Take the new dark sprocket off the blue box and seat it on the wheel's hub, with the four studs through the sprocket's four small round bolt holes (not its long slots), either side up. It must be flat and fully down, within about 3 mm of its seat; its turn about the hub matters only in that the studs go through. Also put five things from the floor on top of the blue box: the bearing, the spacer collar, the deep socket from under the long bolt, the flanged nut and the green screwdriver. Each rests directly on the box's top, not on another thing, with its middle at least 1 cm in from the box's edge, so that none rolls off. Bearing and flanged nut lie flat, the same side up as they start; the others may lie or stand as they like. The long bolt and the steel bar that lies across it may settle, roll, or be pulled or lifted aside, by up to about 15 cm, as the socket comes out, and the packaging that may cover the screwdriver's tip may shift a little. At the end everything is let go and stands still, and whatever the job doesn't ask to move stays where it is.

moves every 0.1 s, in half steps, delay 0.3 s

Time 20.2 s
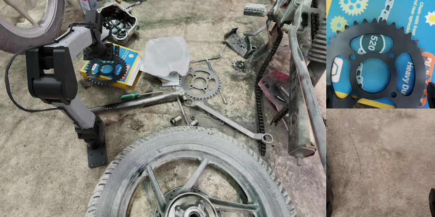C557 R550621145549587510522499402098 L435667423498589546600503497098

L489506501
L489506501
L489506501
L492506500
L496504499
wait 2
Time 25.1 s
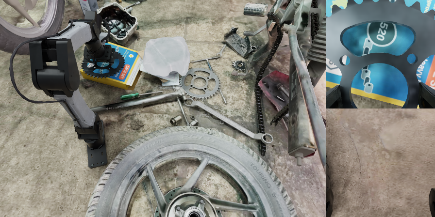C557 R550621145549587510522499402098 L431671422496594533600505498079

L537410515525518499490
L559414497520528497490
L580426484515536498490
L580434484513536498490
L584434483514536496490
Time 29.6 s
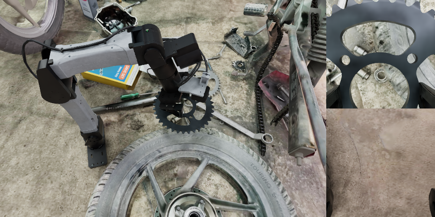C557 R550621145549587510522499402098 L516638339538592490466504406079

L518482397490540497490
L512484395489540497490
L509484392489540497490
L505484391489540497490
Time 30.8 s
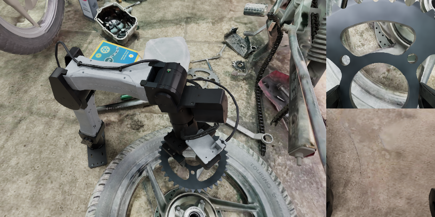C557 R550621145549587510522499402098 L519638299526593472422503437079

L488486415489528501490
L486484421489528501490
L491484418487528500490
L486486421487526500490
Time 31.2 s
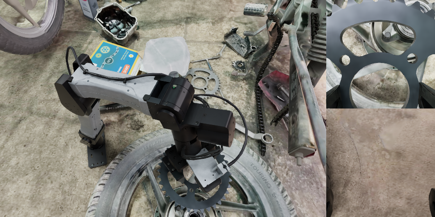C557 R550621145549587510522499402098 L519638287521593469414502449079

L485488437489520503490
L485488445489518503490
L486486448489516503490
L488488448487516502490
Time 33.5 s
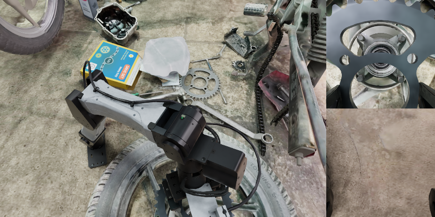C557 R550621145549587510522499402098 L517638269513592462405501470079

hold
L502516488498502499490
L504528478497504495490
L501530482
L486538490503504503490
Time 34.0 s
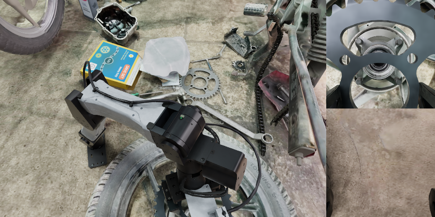C557 R550621145549587510522499402098 L517638268513591461405500470079

L487532494502504501490
L493528494
L489522501
L488514505
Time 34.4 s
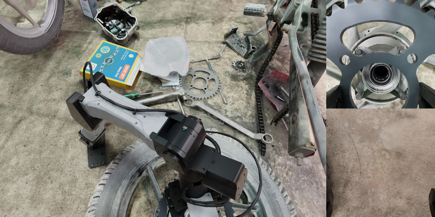C557 R550621145549587510522499402098 L518643264514590459404502472079

L488510505501502496490
L488506507
L488504507
L488500511
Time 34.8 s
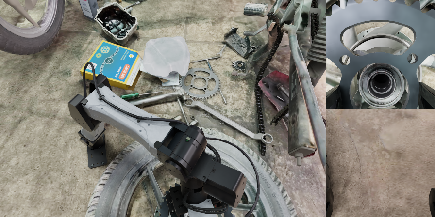C557 R550621145549587510522499402098 L519648263513591460404502473079

L488490511
L488482511498500493490
L488478511498500493490
L488478511498500493490
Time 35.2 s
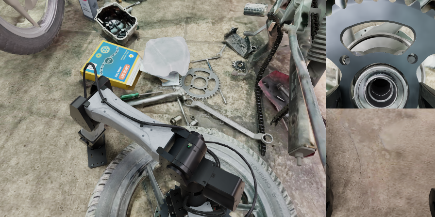C557 R550621145549587510522499402098 L519652262512591460404501474079

L488478511498500493490
L488478511498500493490
L488476511498500493490
L488476511498500493490
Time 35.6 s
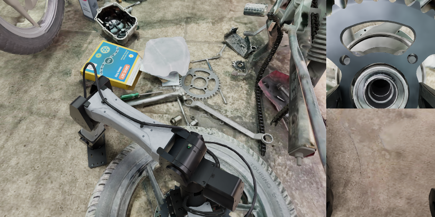C557 R550621145549587510522499402098 L519653262512591460404501474079

L488476511498500493490
L488474511498500493490
L486472511498500491490
L486472511498500491490
L486472511498500491490
L488474511498500491490
L490478512498500491490
L493480510500500494490
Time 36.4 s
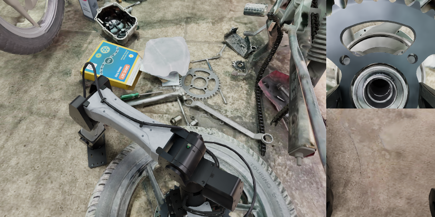C557 R550621145549587510522499402098 L519652262512591460403502474079

L495484509
L495488509
L495486509
L495488509
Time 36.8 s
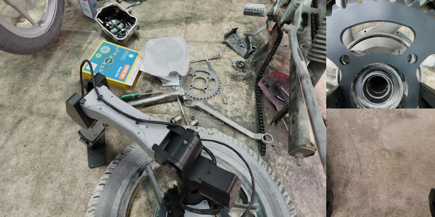C557 R550621145549587510522499402098 L518651263514590459403503474079

L495488509
L495488509
L495488509
L495488509
L495488509
L496490507
L499496504
L499502504
L499504504
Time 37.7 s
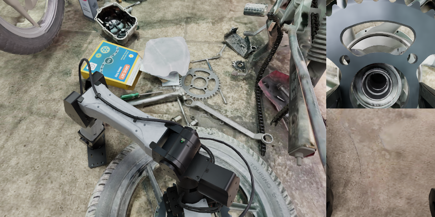C557 R550621145549587510522499402098 L517649263515590459403504474079

L499504502
L499504502
hold
L499512502
L499520502
L501526502501498502490
L501526502
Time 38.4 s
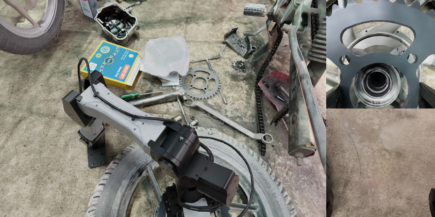C557 R550621145549587510522499402098 L517649263515590459403505474079

L504524499
L504528499
L507530496
L512530493
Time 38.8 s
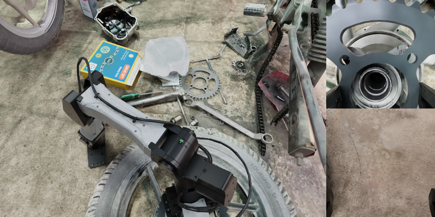C557 R550621145549587510522499402098 L517651264515590459403504474079

L515532492503498505490
L518532489503498505490
L520534487503498505490
L524534484503498505490
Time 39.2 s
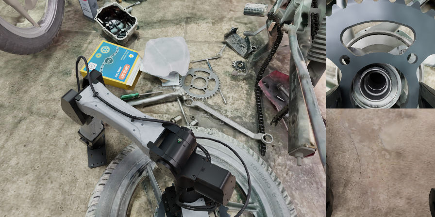C557 R550621145549587510522499402098 L517651264516589458404505474079

L527536481503498505490
L530536478503498505490
L527544481506498508490
L521554485507498511490
L514550494509498511490
L510542495507498511490
L507538496507498511490
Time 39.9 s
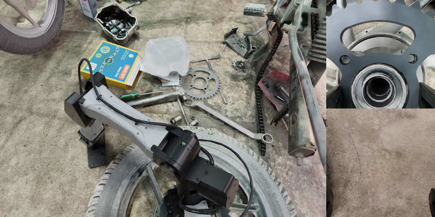C557 R550621145549587510522499402098 L518653263515590459403504474079

L505540497507498511490
L504542499509498511490
L501548502511498514490
L501548502511498514490
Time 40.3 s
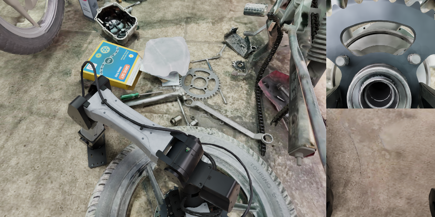C557 R550621145549587510522499402098 L518656263513591461403503474079

L501548502511498514490
L502548501511498514490
L502548501511498514490
L502546501509498511490
L502546501507498511490
L502546501507498511490
L501546502509498511490
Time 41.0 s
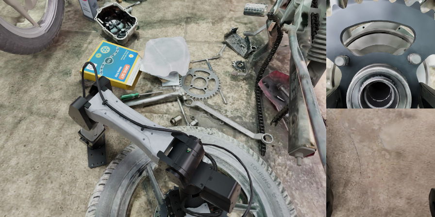C557 R550621145549587510522499402098 L518656263512591461403502474079

L501546502509498511490
L502546501509498511490
L502546501507498511490
L502546501507498511490
L502546501509498511490
L502546501509498511490
L502546501507498511490
L502546501507498511490
L501546502509498511490
L502546501509498511490
L502546501509498511490
L502546501507498511490
L502546501507498511490
L502546501509498511490
L502546501509498511490
L502546501507498511490
L502546501507498511490
L502546501509498511490
L502530501506500508520
L502514501503500503520
L502506501501500502517
L497506503501500502500
L502482501503498503500
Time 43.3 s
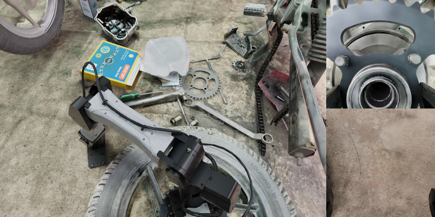C557 R550621145549587510522499402098 L518656263512591461403502474080

L507462498505494506500
L508452517502480509500
L508468538504468516500
L501506567506456523489
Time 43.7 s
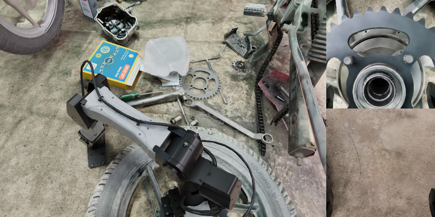C557 R550621145549587510522499402098 L518649262515590459403504474097

L506510583503448520489
L505524573503456518494
L504534576504456520492
L503548582506454523492
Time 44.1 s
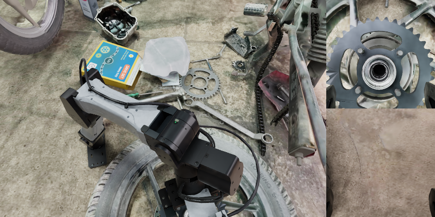C557 R550621145549587510522499402098 L517638265517589458406502466093

L505554573508460523500
L504546578506458523493
L502544584504454522493
L503548574506460521500
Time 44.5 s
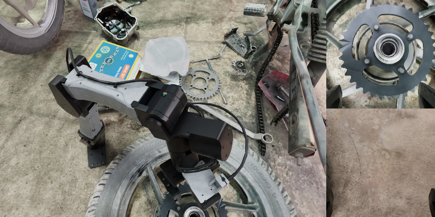C557 R550621145549587510522499402098 L516634278524588459416497446080

L500548577504458520493
L500552584504456522493
L502554576506460523500
L502556576504458522495
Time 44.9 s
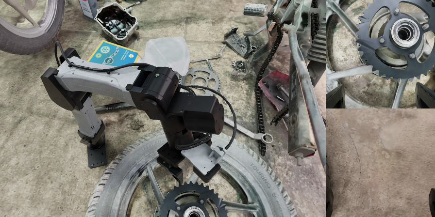C557 R550621145549587510522499402098 L515632288528588461428492432072

L498564583503456526495
L499562573503462524500
L499562575503460524495
L497568580501456523495
